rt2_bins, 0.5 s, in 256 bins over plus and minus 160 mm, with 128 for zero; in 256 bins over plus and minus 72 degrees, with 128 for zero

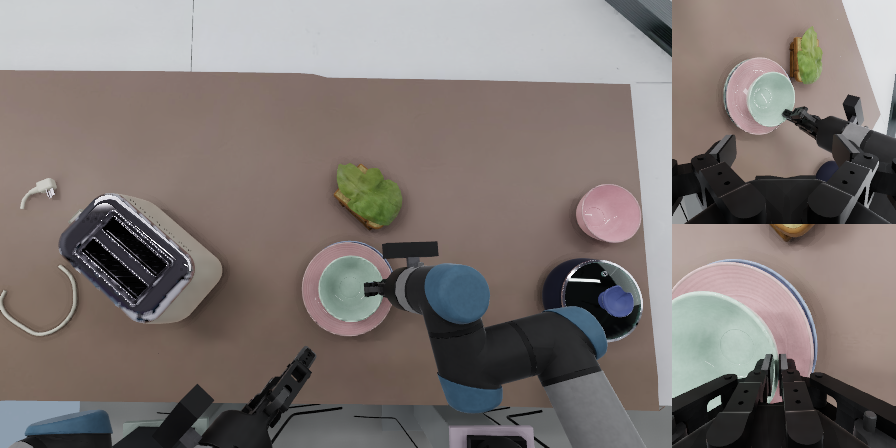R 430 -99 106, 0 21 -98, 8 -97 -21, 6. L 316 59 332, 47 -37 -80, 60 -53 60, 85. Camera 441 5 875, 15 -1 -99, 2 -100 1

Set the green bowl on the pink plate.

0 128 128 127 128 128 128 195 128 128 128 128 128 128 0
